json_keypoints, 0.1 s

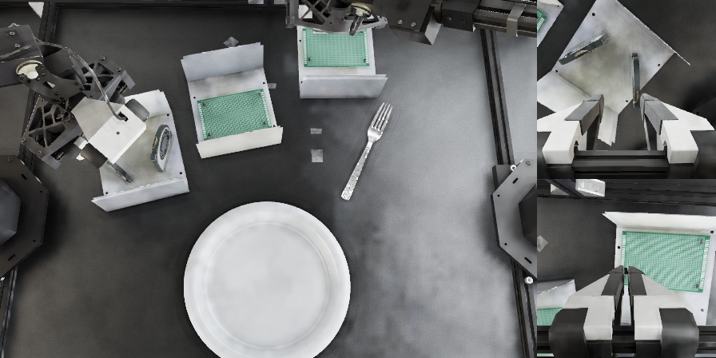R 321 -82 99, 42 15 -89, 9 -99 -13, 3. L 92 239 135, -5 -9 -99, -80 61 -2, 35. Camera -161 11 788, 29 -1 -96, 0 -100 1
{"right": {"points": [270.0, -100.5, 205.9, 319.7, -70.7, 100.1, 321.7, -93.6, 97.2]}, "left": {"points": [97.8, 249.8, 254.3, 70.2, 256.0, 134.5, 114.2, 222.5, 135.4]}}

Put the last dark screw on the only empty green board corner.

{"right": {"points": [284.3, -94.3, 183.7, 335.0, -64.9, 78.5, 336.9, -84.6, 75.8]}, "left": {"points": [95.0, 261.6, 240.5, 66.0, 269.4, 121.0, 111.0, 236.3, 121.0]}}
